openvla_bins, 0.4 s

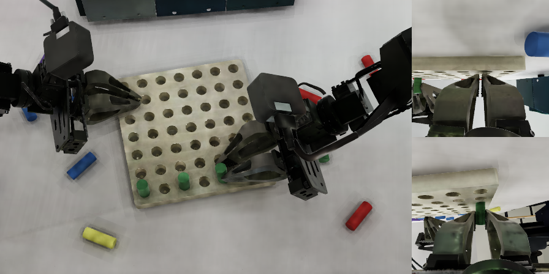R 28 40 714, -79 43 44, 18 85 -50, 12. L -100 -47 765, 82 8 57, -20 -89 41, 2. Camera 702, 0 -42 -91

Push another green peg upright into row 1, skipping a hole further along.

129 130 131 128 128 128 0 128 128 128 128 128 128 7
